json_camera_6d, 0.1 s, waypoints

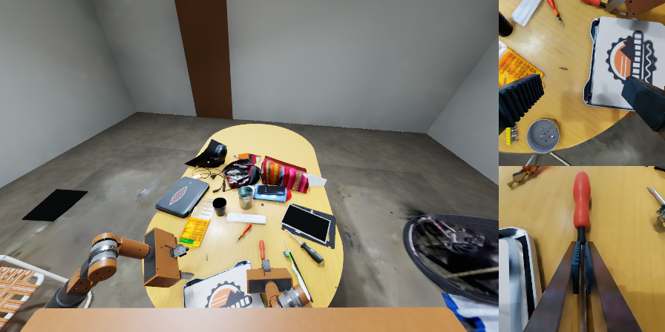R 65 438 732, -4 20 98, 100 -2 4, 5. L -226 347 611, 42 57 71, 43 57 -70, 88. Base. Camera 820, 1 -78 -63
{"right": {"position": [0.065, 0.438, 0.732], "rotation": [-0.024, -0.981, 0.195, 0.999, -0.016, 0.043], "gripper": 0.005}, "left": {"position": [-0.226, 0.347, 0.611], "rotation": [0.802, -0.597, 0.006, 0.427, 0.567, -0.704], "gripper": 0.088}, "base": [0.000, 0.000, 0.000]}

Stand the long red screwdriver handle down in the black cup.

{"right": {"position": [0.066, 0.438, 0.732], "rotation": [-0.026, -0.982, 0.189, 0.999, -0.017, 0.048], "gripper": 0.000}, "left": {"position": [-0.227, 0.347, 0.611], "rotation": [0.802, -0.597, 0.005, 0.427, 0.568, -0.704], "gripper": 0.088}, "base": [0.000, 0.000, 0.000]}
